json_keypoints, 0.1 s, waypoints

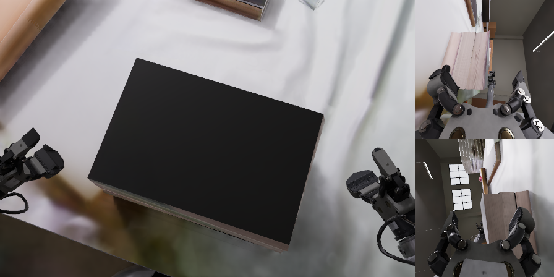R 472 -211 191, 69 70 -17, -11 -12 -99, 120. L 312 341 186, 87 -49 -11, 10 -5 99, 120. Camera 247 10 877, 24 8 -97, 33 -94 0
{"right": {"points": [389.0, -295.4, 211.3, 479.9, -202.5, 260.6, 463.8, -219.3, 122.3]}, "left": {"points": [208.4, 399.6, 199.3, 319.1, 337.4, 255.7, 305.5, 344.7, 116.4]}}

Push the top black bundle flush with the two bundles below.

{"done": true}
